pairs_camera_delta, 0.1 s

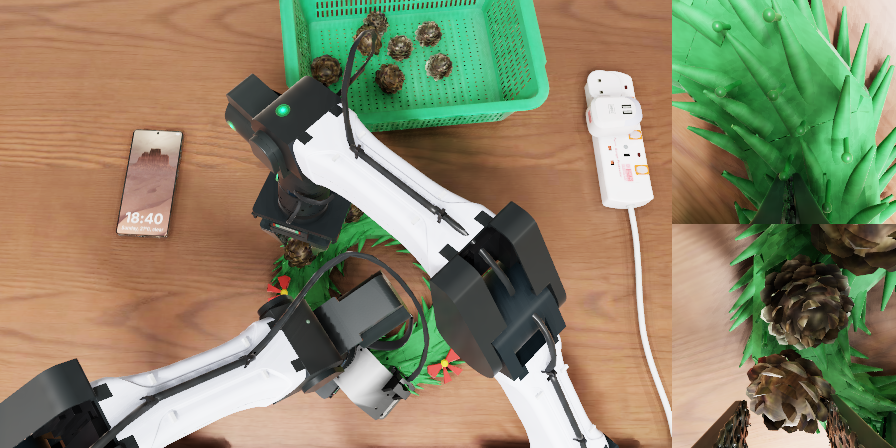R -44 24 853, -7 52 85, 94 31 -11, 35. L 12 154 849, 19 17 97, -65 76 -1, 0. Camera 899, 1 -32 -95

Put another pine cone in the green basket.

R: position x=-1 y=-18 z=-41 rotation rx=+1.7 ry=-1.9 rz=+0.4 grip=-35 | L: position x=-19 y=+17 z=+15 rotation rx=-2.6 ry=-3.9 rz=+0.9
